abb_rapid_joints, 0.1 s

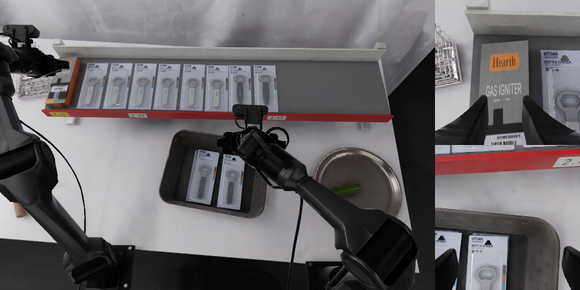R joints 44 98 -78 -22 58 55, 323 -57 171, 45 0 -89, 1 -100 1, 84. L joints 28 122 -120 -18 64 30, 498 510 213, 55 1 -84, 4 -100 1, 27. Camera 1 -5 881, 40 4 -92, 7 -100 -1
T_ROB_R: MoveAbsJ [44.0,98.2,-77.9,-22.2,57.7,55.3], vmax, fine, tool0;
T_ROB_R: g_MoveTo 84.3;
T_ROB_L: MoveAbsJ [27.6,122.1,-119.7,-18.5,63.8,30.2], vmax, fine, tool0;
T_ROB_L: g_MoveTo 26.8;

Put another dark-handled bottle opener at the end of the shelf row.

T_ROB_R: MoveAbsJ [49.6,96.3,-74.1,-24.6,58.8,63.0], vmax, fine, tool0;
T_ROB_R: g_MoveTo 85.6;
T_ROB_L: g_MoveTo 26.5;
